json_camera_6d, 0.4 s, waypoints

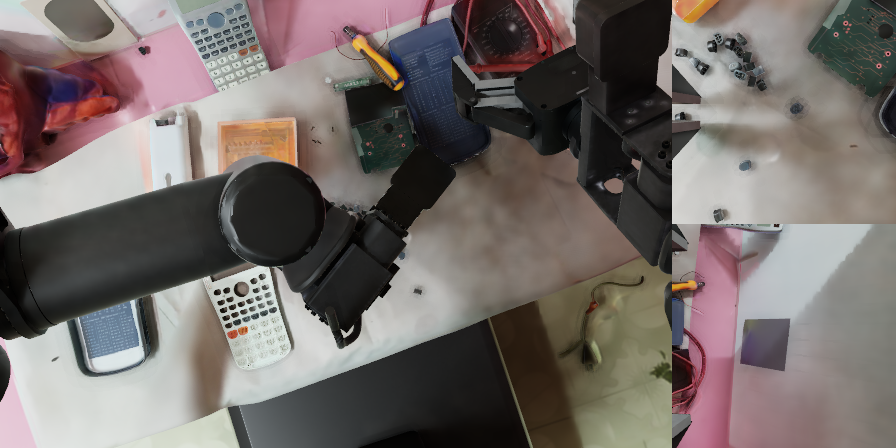R 149 -168 550, -35 -72 60, 90 -44 -1, 107. L 16 45 734, 0 5 100, 78 62 -3, 13. Camera 765, -1 -6 -100
{"right": {"position": [0.149, -0.168, 0.550], "rotation": [-0.271, -0.538, -0.799, 0.897, -0.442, -0.007], "gripper": 0.107}, "left": {"position": [0.016, 0.045, 0.734], "rotation": [0.621, -0.783, 0.035, 0.783, 0.621, -0.032], "gripper": 0.013}}

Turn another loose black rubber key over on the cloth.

{"right": {"position": [0.149, -0.168, 0.550], "rotation": [-0.271, -0.538, -0.799, 0.897, -0.442, -0.007], "gripper": 0.107}, "left": {"position": [0.017, 0.048, 0.735], "rotation": [0.449, -0.893, 0.045, 0.894, 0.448, -0.032], "gripper": 0.013}}
